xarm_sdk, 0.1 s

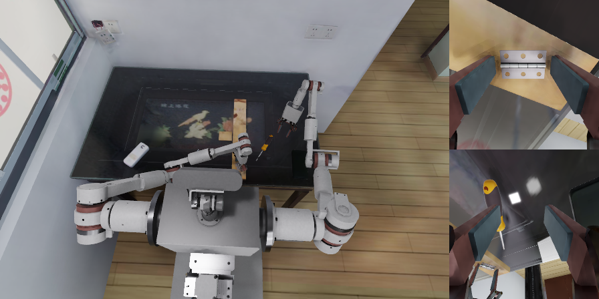R 572 -338 112, -23 13 -97, -49 -87 0, 47. L 396 -100 31, 0 0 -100, -90 -43 0, 58. Camera -144 -47 1260, 46 2 -89, 5 -100 0
right.set_servo_cartesian([572.2, -338.1, 111.9, 179.9, 15.0, -29.6])
right.set_gripper_position(514)
left.set_servo_cartesian([396.3, -100.4, 31.4, -179.8, -0.1, -64.8])
left.set_gripper_position(633)

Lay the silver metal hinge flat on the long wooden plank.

right.set_servo_cartesian([572.2, -333.5, 111.5, 180.1, 15.2, -29.5])
right.set_gripper_position(520)
left.set_servo_cartesian([396.5, -100.3, 31.6, -179.8, -0.1, -64.8])
left.set_gripper_position(659)
